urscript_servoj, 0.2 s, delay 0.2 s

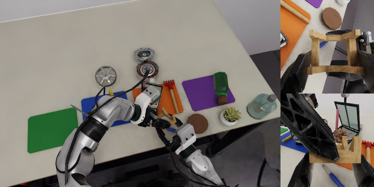R joints 15 -11 17 -22 6 1 8, 285 -64 93, 92 39 -2, 39 -92 1, 54. L joints -71 29 -50 22 -69 64 -35, 288 -57 103, -11 -76 -64, -80 -32 51, 64. Camera 68 60 712, 47 -10 -88, -20 -98 0
servoj([0.2615, -0.1951, 0.2891, -0.3811, 0.0962, 0.0205, 0.1349]) # right
rq_move(88) # right
servoj([-1.2349, 0.4996, -0.8793, 0.3870, -1.2007, 1.1088, -0.6139]) # left
rq_move(59) # left

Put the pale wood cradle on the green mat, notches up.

servoj([0.2594, -0.1955, 0.2890, -0.3972, 0.0973, 0.0385, 0.1326]) # right
rq_move(51) # right
servoj([-1.2300, 0.4997, -0.8806, 0.3848, -1.2006, 1.1094, -0.6117]) # left
rq_move(185) # left
